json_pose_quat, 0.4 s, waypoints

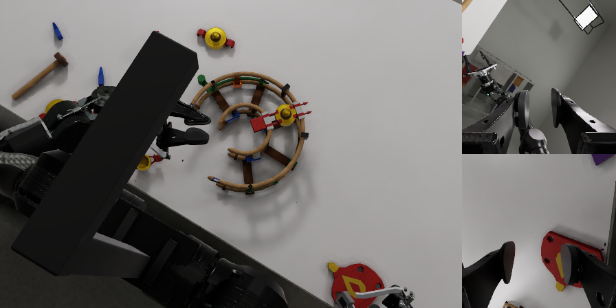R 154 -405 71, 60 -2 -80, -80 8 -60, 60. L 222 67 244, 29 -94 18, 57 32 76, 29. Camera 38 -107 1193, 18 11 -98, 53 -85 0
{"right": {"position": [0.154, -0.405, 0.071], "rotation": [0.225, -0.643, 0.698, -0.220], "gripper": 0.060}, "left": {"position": [0.222, 0.067, 0.244], "rotation": [0.754, 0.563, 0.305, -0.147], "gripper": 0.029}}

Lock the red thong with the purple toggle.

{"right": {"position": [0.127, -0.480, 0.071], "rotation": [0.083, -0.783, 0.595, -0.162]}, "left": {"rotation": [0.755, 0.561, 0.305, -0.147]}}
